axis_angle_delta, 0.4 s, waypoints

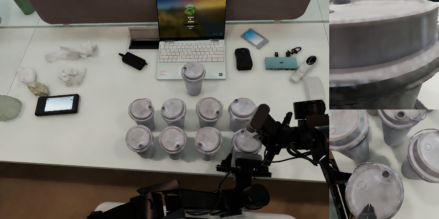R 271 -185 199, 29 54 -79, 87 -49 -1, 0. L 276 -167 66, 98 -9 -15, -10 -100 -2, 68. Camera -14 -17 930, 45 14 -88, 8 -99 -11

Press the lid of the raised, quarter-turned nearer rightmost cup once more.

right position: 0.5 0.8 9.1; rotation: 0.41 -0.29 -0.87 5.2
left position: -3.1 -2.5 8.6; rotation: 0.02 0.08 -1.00 26.8; gripper: 5.0
